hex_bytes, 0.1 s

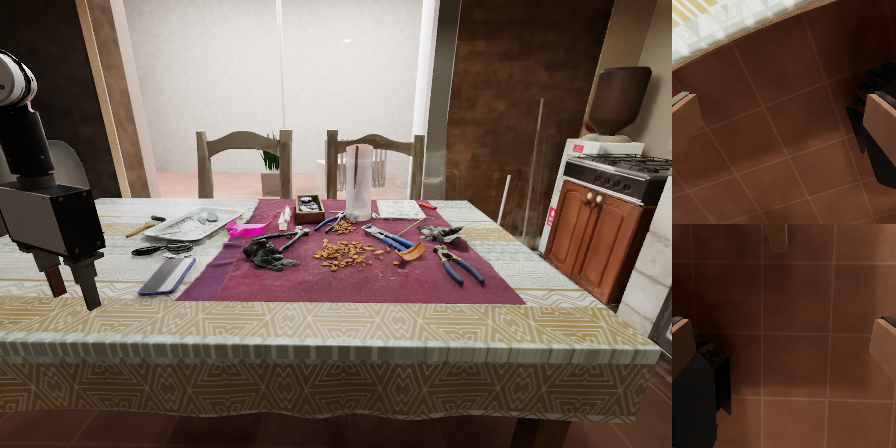R 530 236 215, -4 96 29, 100 4 0, 74. L -388 267 410, 0 100 0, 92 0 -40, 74. Base. Head 0 21. Camera 393, 0 35 94, 100 0 0

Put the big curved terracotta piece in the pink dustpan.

8008008008008008000008008008008008008000008307DA7E8800800
